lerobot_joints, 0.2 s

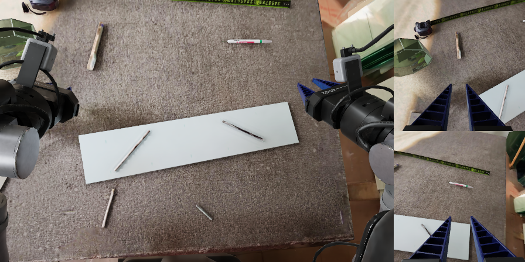R joints -12 -17 -1 -135 -22 88 -92, 429 -189 197, 72 22 -65, 34 -94 5, 38. L joints -3 32 20 -125 45 84 98, 400 329 168, 63 -17 -76, -26 -97 0, 28. Camera 141 185 841, 25 -18 -95, -2 -98 18
{"right_j1.pos": -11.8, "right_j2.pos": -17.4, "right_j3.pos": -0.6, "right_j4.pos": -135.2, "right_j5.pos": -22.2, "right_j6.pos": 87.7, "right_j7.pos": -92.0, "right_grip.pos": 36, "left_j1.pos": -2.9, "left_j2.pos": 32.3, "left_j3.pos": 20.3, "left_j4.pos": -125.1, "left_j5.pos": 44.9, "left_j6.pos": 84.2, "left_j7.pos": 97.5, "left_grip.pos": 27}

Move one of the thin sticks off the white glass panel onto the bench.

{"right_j1.pos": -12.9, "right_j2.pos": -19.1, "right_j3.pos": 0.7, "right_j4.pos": -133.2, "right_j5.pos": -24.5, "right_j6.pos": 89.1, "right_j7.pos": -94.5, "right_grip.pos": 35, "left_j1.pos": -3.8, "left_j2.pos": 34.0, "left_j3.pos": 18.2, "left_j4.pos": -124.2, "left_j5.pos": 44.2, "left_j6.pos": 88.2, "left_j7.pos": 96.2, "left_grip.pos": 0}
